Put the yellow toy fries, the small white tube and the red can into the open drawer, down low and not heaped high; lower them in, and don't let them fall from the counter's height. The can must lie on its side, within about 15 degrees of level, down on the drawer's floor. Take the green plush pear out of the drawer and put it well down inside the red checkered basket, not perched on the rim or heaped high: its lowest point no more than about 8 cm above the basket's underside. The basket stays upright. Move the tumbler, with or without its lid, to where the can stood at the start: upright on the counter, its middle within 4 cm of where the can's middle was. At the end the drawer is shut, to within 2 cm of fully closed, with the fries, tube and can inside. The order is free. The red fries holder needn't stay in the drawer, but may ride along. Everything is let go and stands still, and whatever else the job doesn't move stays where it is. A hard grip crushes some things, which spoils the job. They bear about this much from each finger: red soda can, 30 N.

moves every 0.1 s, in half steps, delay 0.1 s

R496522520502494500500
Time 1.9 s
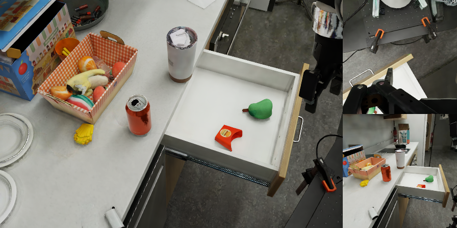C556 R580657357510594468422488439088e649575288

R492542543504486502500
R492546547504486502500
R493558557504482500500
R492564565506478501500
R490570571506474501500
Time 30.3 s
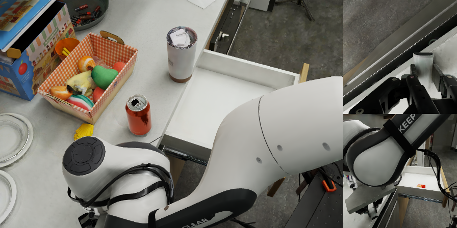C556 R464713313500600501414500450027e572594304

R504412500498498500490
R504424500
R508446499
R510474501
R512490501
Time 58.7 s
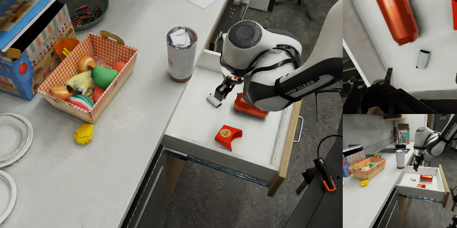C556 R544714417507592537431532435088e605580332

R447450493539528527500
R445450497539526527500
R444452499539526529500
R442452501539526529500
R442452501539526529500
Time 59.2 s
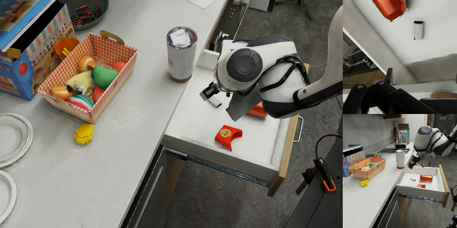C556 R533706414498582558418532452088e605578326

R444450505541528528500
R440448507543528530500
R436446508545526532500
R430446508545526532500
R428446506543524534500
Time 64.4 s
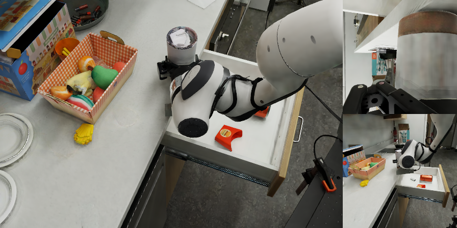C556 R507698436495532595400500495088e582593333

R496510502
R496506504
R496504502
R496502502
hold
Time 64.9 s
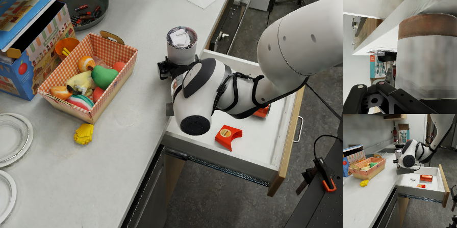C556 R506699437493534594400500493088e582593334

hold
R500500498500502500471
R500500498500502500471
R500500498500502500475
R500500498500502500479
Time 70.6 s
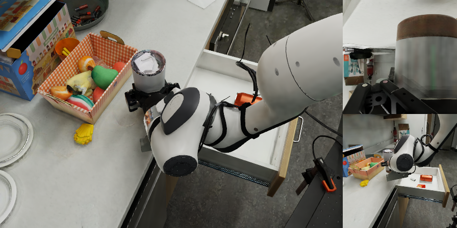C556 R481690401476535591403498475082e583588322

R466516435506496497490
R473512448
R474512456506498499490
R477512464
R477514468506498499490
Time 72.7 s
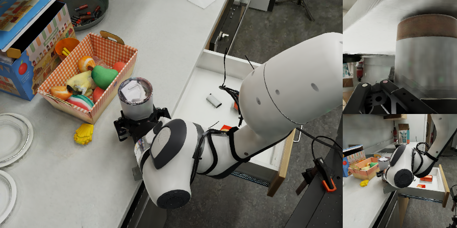C556 R474699388471535589405500470082e577592320

hold
hold
R504498502
R504498502
R504498502
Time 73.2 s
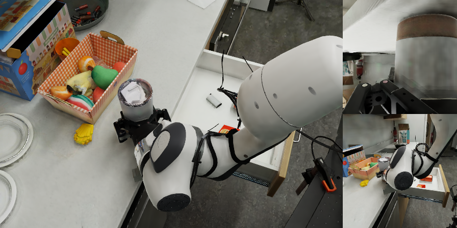C556 R474699387471534590405500469082e576592320

hold
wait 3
R494500501
R490502501502500502490
R490502503502500502514
R490504503502500502507
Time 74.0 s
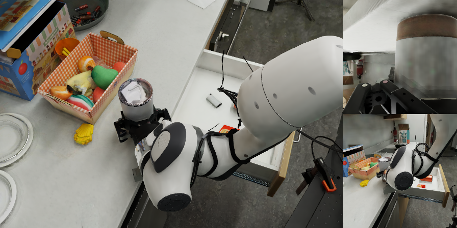C556 R474699387471533590405500469082e576592320

R492504503502500502507
R492508503
R510498481498502498500
R528488459
R543480446496504496500
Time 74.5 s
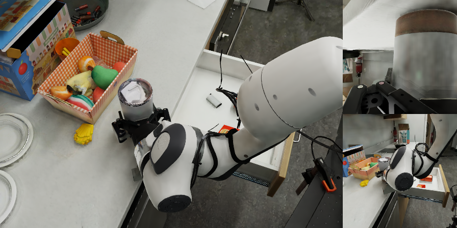C556 R473697386470531590405499468088e577591319

R552474427496504496500
R555470415496506496500
R548478429496506496500
R534484429487506493495
R522490430479508490495
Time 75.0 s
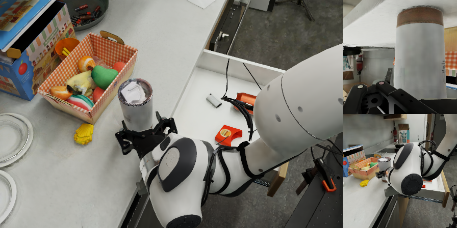C556 R478692374470532590405498469087e582587314

R492492432467512487500
R462494435458514484500
R455498452463510487500
R436502460459510488500
R427508464453512486500
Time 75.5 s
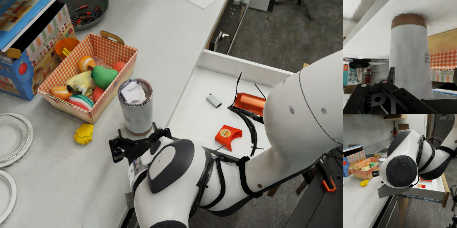C556 R475687364479547586403498477083e584585312

R411514470444516485500
R397516475441516487500
R388526486441516489500
R383534494439518489500
R382544503439520489500
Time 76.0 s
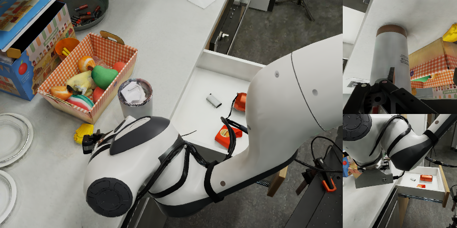C556 R462685360491571570401498489083e578590315

R386548506443518491500
R406546504453514492500
R418546505457512496500
R428542502461510495500
R436536502464508497500
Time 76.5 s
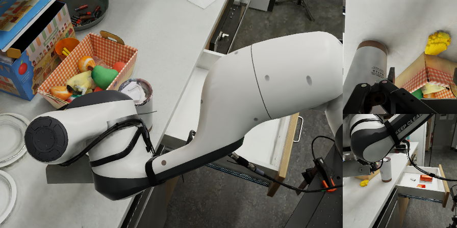C556 R449689362499585553400499500083e566603321

R442532501466508497500
R452530500470506499500
R460528504474504500500
R468528507476504500500
R475526508476502500500
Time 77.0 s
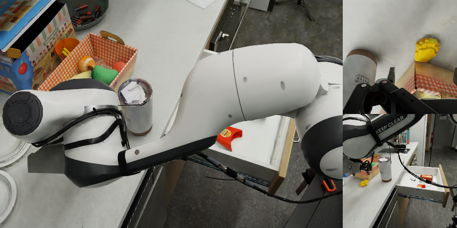C556 R442691364502589545400499505083e560613323

R477524508478502500500
R479524510478502500500
R482522506478502500500
R484522501480500500500
R488520499482500500500
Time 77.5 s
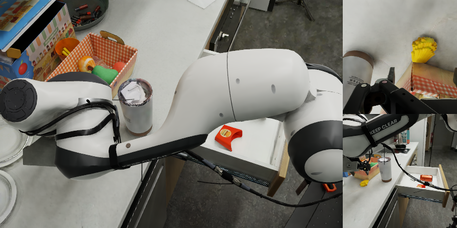C556 R440692366503591541400500508083e557619324

R490518497484498499500
R491516495484498499500
R491516495484498501500
R494512499488498501500
R496508502492500501500
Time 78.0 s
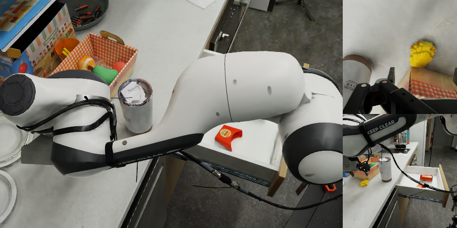C556 R439694365503593536400500507083e556621325

R496502502
hold
hold
R502498496
hold
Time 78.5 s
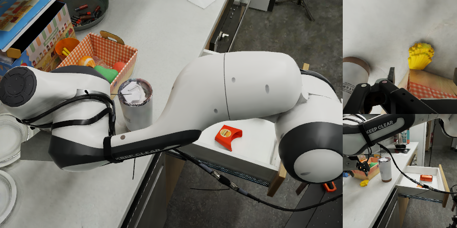C556 R439695366502594534400500507083e556624325

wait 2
R491520513502504500500
R480542526504510500500
R475562534504510502500
R472576541504508504500
R483576536504506504500
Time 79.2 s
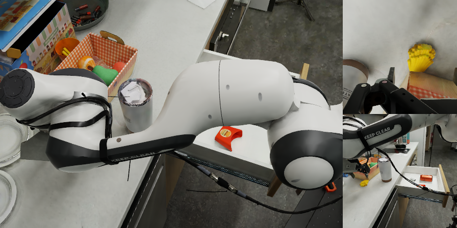C556 R438701368505594534401501511083e553630325

R495564535
R495546529505500506500
R492532527505500506500
R492528525505500506500
R490528525505500506500
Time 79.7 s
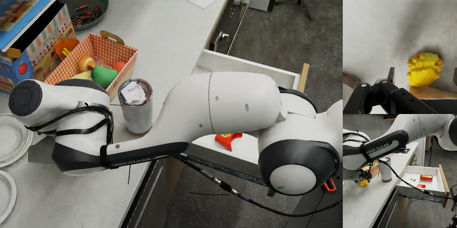C556 R438711372506594533401502512083e552637326

R488522521505500506460
R488516519505500506460
R485508515505500506460
R485502515505500506461
R485502515505500506471
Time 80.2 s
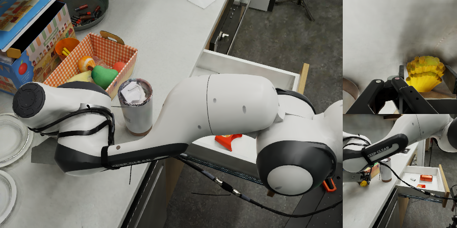C556 R438714373506594533401502512053e552639326

R487502513505500506477
R497486494502500504477e506470501
R512468475500500500477
R516446454
R521426438
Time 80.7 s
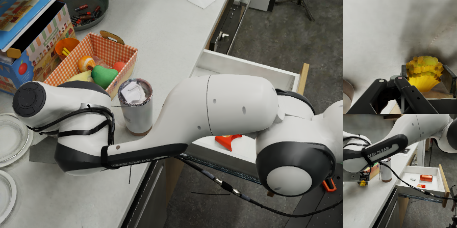C556 R436712372503594534401500511053e552638326

R514420432
R510424433500504496490
R516450450500504496490
R519472468500506496490
R523488486498506496490
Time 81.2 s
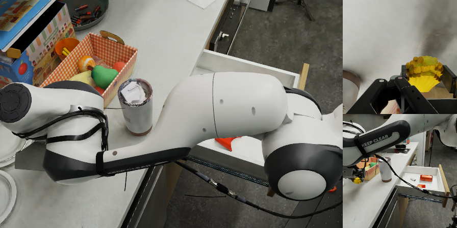C556 R434701363501594535400498509053e552632322

R526494494497506494490
R526494496497506494490
R526494494497506494490
R521494492498504496490
R517496492
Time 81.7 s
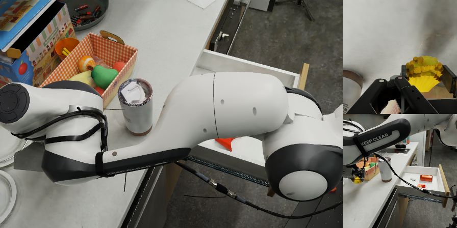C556 R435700363503594535401499511053e552631322

R515500493
R509502493
R504504496
R500504498
R496502498
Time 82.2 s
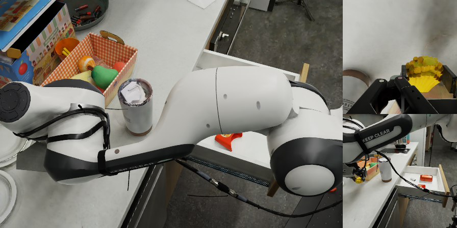C556 R438700362505594534401500512053e553628323

R494502501
R492500503
R492500503
R492500503
R492500503
R492500501
R494500501
R494500501
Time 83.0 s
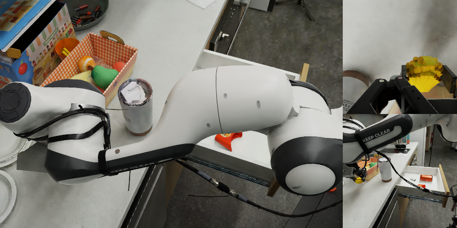C556 R437700362504594534401500512053e554627323

R496500502
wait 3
R525500492500494496490
R555500481497488494490
R562500480497486492490
R588494476499482488490
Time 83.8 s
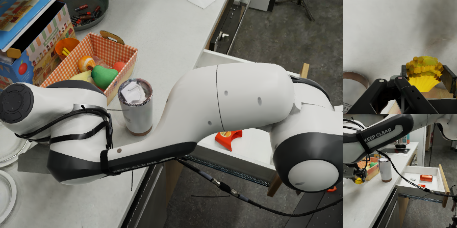C556 R439701360503594533400500509053e556623324

R606492474501478486490
R622494469501474486490
R606494476501478488490
R613494482501478488490
R619494485499476488490
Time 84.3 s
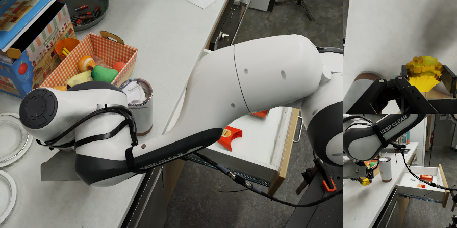C556 R451700356505595532400505499053e565608326

R625496485499474488490
R607496488499478490490
R612494492499478492490
R614494494497476492490
R624496497495474492490
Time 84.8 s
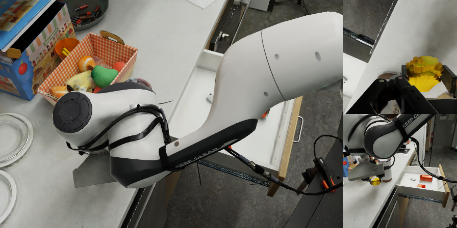C556 R466701354505595531401510487053e576596327

R606494498497480492490
R607496506497480494490
R607498510497478494490
R614502516496474496490
R598500513498478496490
